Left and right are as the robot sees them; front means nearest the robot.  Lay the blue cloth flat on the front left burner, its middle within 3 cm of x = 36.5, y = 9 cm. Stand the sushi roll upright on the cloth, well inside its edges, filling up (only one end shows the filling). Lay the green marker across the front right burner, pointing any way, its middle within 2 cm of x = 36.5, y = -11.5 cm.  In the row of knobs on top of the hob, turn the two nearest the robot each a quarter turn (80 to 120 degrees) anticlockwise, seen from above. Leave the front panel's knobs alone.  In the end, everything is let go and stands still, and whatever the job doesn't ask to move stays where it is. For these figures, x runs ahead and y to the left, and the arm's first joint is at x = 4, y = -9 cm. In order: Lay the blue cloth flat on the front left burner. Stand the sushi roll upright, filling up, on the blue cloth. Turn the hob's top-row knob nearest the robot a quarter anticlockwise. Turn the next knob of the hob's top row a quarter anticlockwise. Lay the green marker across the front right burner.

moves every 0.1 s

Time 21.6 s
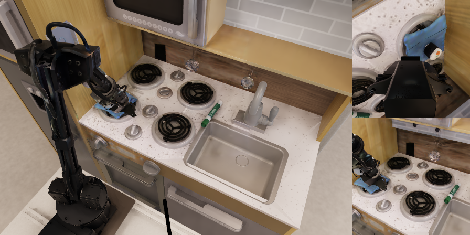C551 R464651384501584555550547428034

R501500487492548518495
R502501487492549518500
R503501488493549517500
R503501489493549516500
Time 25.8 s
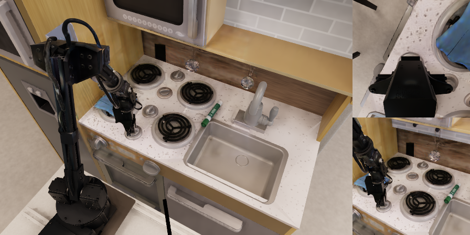C551 R467662369500600499505499400016

R501500502502499499510
hold
hold
hold
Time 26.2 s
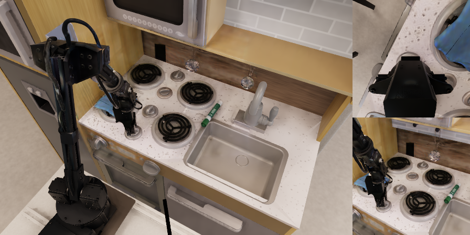C551 R467662369500600501505501400021

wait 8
R501489501
R501479503
R503481506501515501500
R506484512504529500500
R510490516503542501500
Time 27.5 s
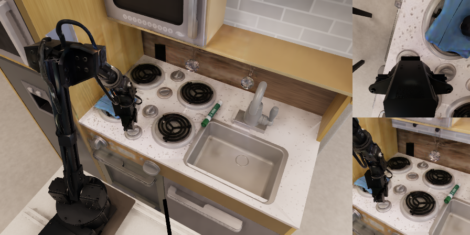C551 R467657371501600502478502402021

R511491519502550502500
R513495518501553502507
R514497518500554502507
R514500517499553502505
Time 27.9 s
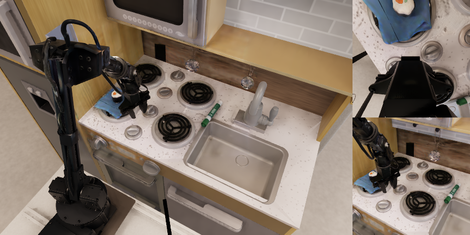C551 R472654380501600505416504445028

R514502516499553503500
R513503516499553503500
R514503516499554503500
R513505514498549502500
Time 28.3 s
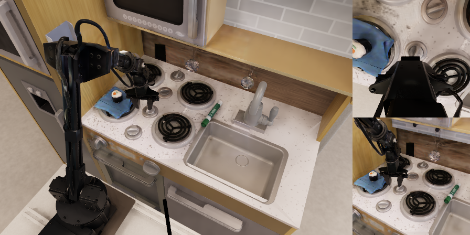C551 R476654387501600505402500519029

R512507513497544502500
R508511509497531502500
R507515505497518502500
R505516501498509501500
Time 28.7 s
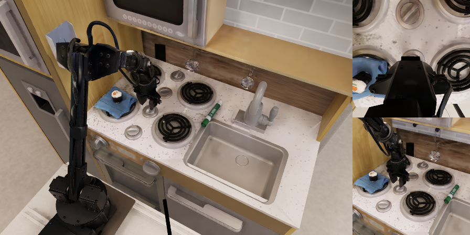C551 R479658390501600502416499554029

R503515499498504501500
R502510498499502501495
R502505500500502501495
R502501501500502501473
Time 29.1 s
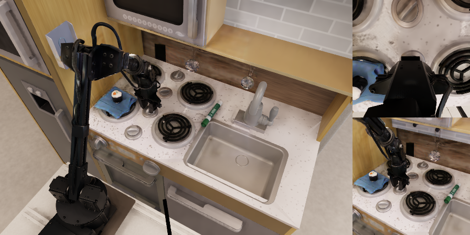C551 R479661390500600501416500555018

R503501500500502501475
R503500501500501500489
R502500501500501500491
R502500501500502501491
R502501501500501501491
hold
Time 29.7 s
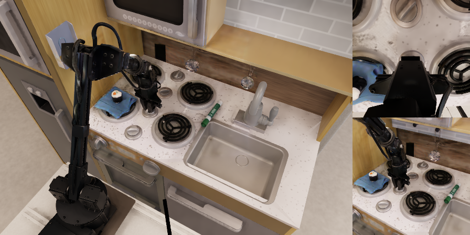C551 R479662390500600500416500555010

hold
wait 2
R500500500500488500491
R499500500500475500491
R498501499500462500491
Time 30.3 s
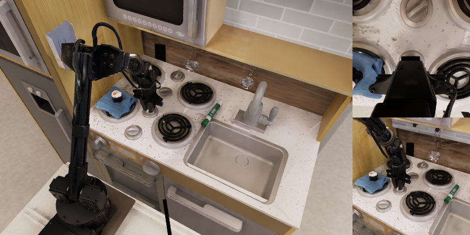C551 R479662390500600500405500532009

R499500500501453500491
R499501500501451500491
R498501500501450500491
R498500500501450500491
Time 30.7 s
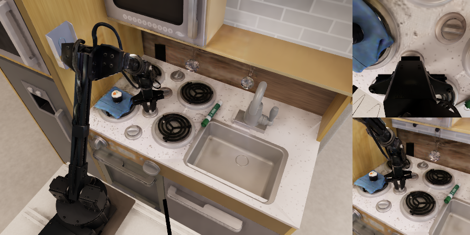C551 R479662389500600500409500459009

R497500499501450500491
R498500500501456500491
R497500501501461500491
R497500501501473500491
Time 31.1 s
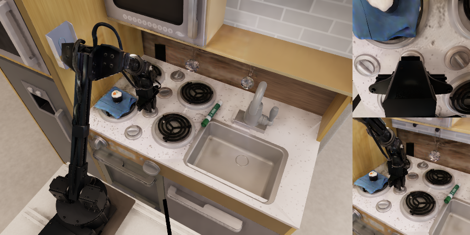C551 R479662389500600499445500416009

R498500501501483500491
R497499501501491500491
R498500501501496500491
R497500501501497500514
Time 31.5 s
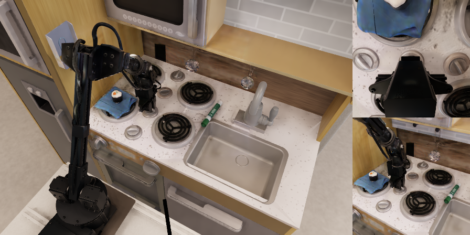C551 R479662389500600499458499409009

R497499501501499500513
R497500500501499500510
R497500499
R498499499
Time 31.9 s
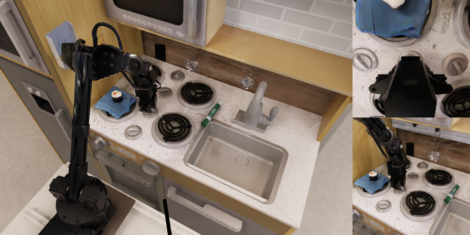C551 R479662390500600501458501409021

hold
hold
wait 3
R501490501
R501480501
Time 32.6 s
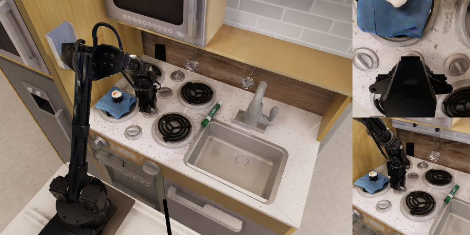C551 R479661389500600500459500409021

R512479498503511500500
R525477498507523500500
R542482495510540501508
R558485494512553502508
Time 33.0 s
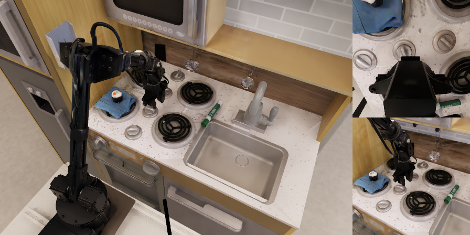C551 R487654389500600509428506431026

R565489491512557503509
R568492490512557504505
R567497490513556505500
R568500490514556505500
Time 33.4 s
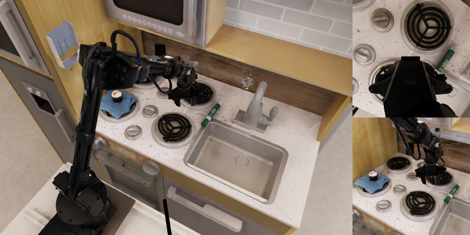C551 R511650387508596526400507505033

R560505491512548505500
R550511491509540505500
R534514493504524504500
R521515496501510502500
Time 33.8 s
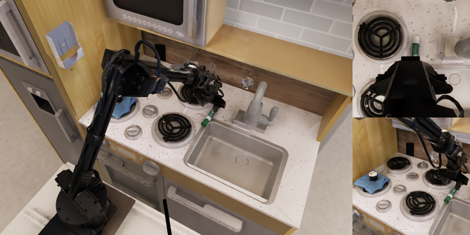C551 R527653385516594531412499548033

R510510498500504501500
R504506498
R503501499
R503500500
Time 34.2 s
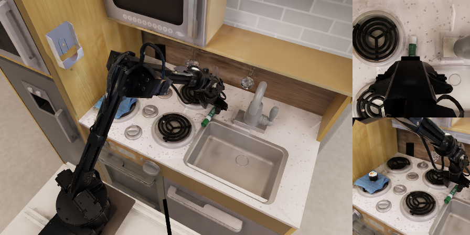C551 R528655385516594531413498550033

R502501499
hold
hold
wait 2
R500507505
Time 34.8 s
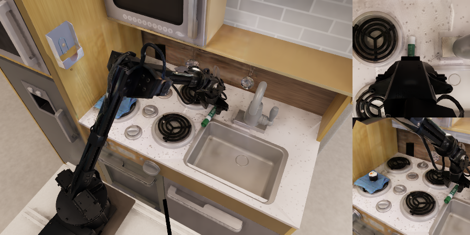C551 R529655385516594531414498551033

R499514509
R499516509
R496516508
R497513505
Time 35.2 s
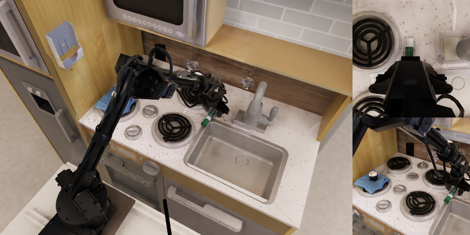C551 R530661386516594531415498553033

R496511504
R496506503499499500495
R496502503500499500495
R497500503500498500469
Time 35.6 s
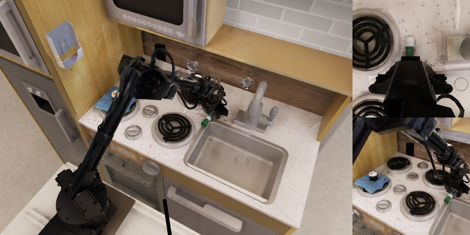C551 R530663387516594530416497554022

R497499503500498499471
R497500503500499500484
R497500503500498500485
R497500502500499499485
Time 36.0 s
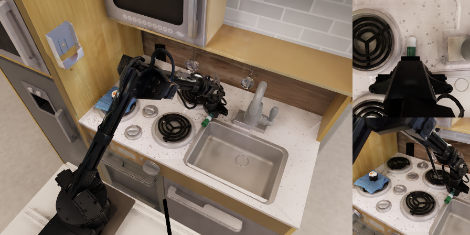C551 R530663387516594531415497553016

R498500502
hold
hold
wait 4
R498489496
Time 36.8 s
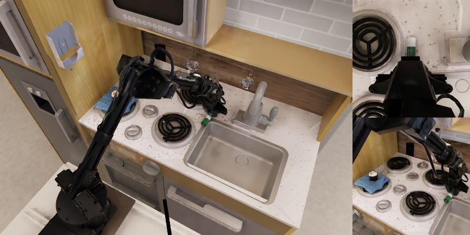C551 R529663387516594531415497553016

R495481492
R483476484500501500490
R475469480502502498490
R461472478503501497490
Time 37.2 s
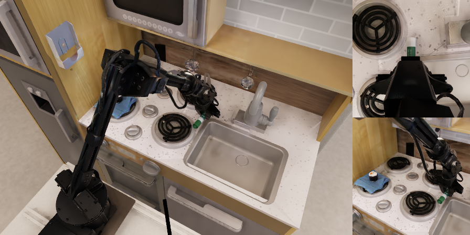C551 R521657380517594530417497556016

R448479478503500497490
R446491480502498498490
R447499484501495499490
R463507490499495501490
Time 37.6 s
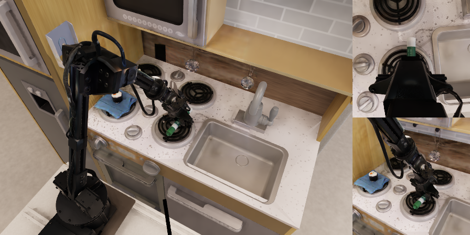C551 R504655373518593532417497556016

R476512494497496502490
R489513498498498501490
R495513498
R498509498
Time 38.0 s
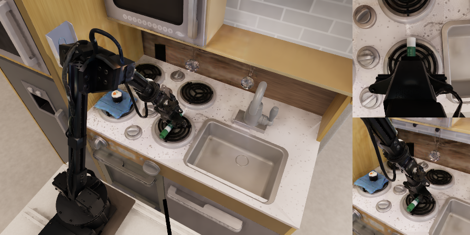C551 R498658373517593532415498553016

R499507498
R499503499499500500514
R499503499499500501513
R499502499499500501510
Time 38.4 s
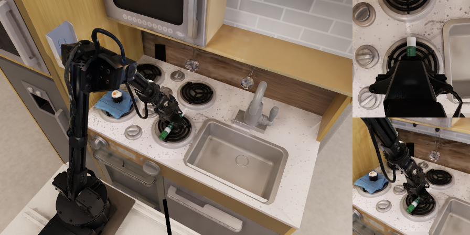C551 R498659372517593531415498553027

R499502498
R499502498
R499502498
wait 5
R499489498
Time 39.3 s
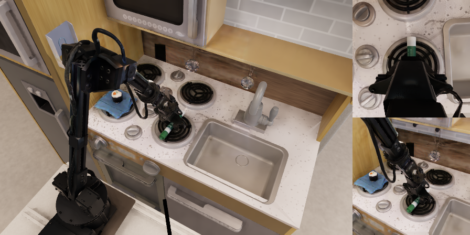C551 R498659372517594531415497553027

R498477496
R498464495500499500509
R500453499502499498509
R502449502503500497516
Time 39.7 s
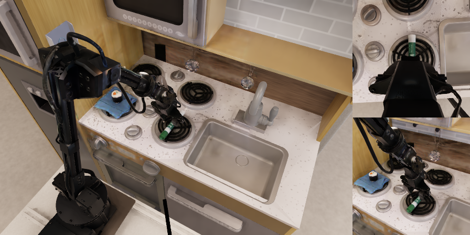C551 R496648370514595528415497553038

R502450502502499498512
R502461502502499498511
R502471503503499498505
R501485501
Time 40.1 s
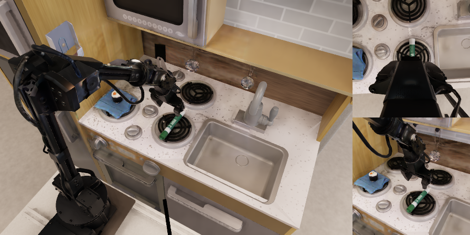C551 R497636370515595529415497553051

R501491501
R500495500
R500496500
R501496500
R500496500
R500497501
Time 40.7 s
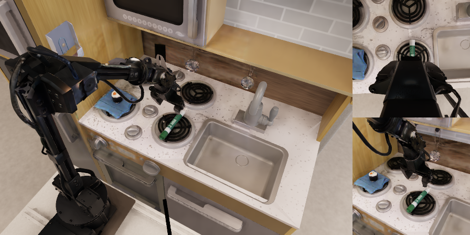C551 R497635370515594529415497553051

R500498500
hold
hold
hold
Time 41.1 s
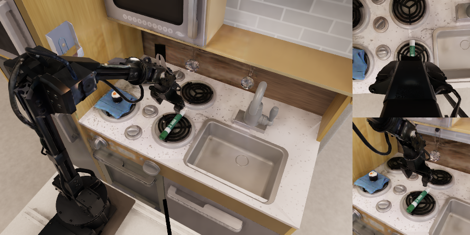C551 R497635370515594530415497553051

hold
hold
hold
hold
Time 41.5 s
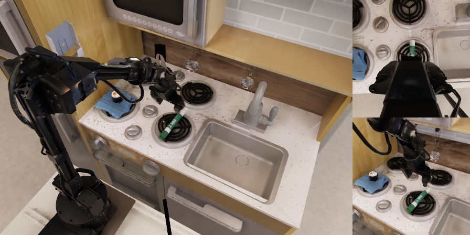C551 R497635370515594530415497553051

hold
hold
hold
hold
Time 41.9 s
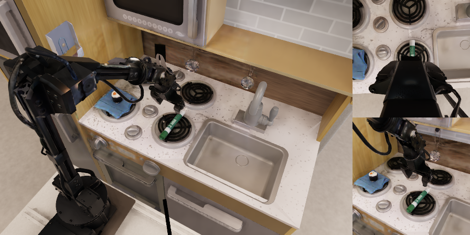C551 R497635370515594530415497553051

hold
hold
hold
hold
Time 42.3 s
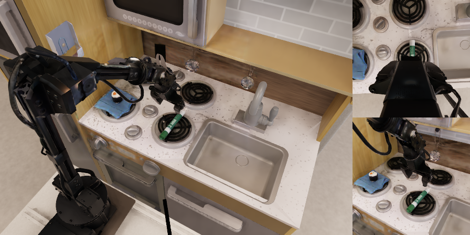C551 R497635370515594530415497553051

done
